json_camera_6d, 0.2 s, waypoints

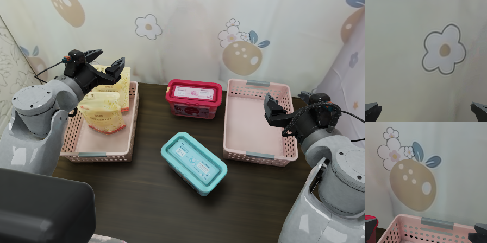R 253 -59 581, -9 -65 75, 100 -7 5, 79. L -207 -187 681, 41 -66 63, 91 35 -23, 73. Camera 703, -2 -56 -83
{"right": {"position": [0.253, -0.059, 0.581], "rotation": [-0.022, -0.754, -0.656, 0.996, -0.074, 0.052], "gripper": 0.079}, "left": {"position": [-0.207, -0.187, 0.681], "rotation": [0.067, -0.667, -0.742, 0.909, 0.347, -0.230], "gripper": 0.073}}

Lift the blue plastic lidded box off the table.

{"right": {"position": [0.253, -0.059, 0.581], "rotation": [-0.022, -0.754, -0.656, 0.996, -0.074, 0.052], "gripper": 0.079}, "left": {"position": [-0.201, -0.150, 0.680], "rotation": [0.092, -0.624, -0.776, 0.879, 0.417, -0.231], "gripper": 0.066}}
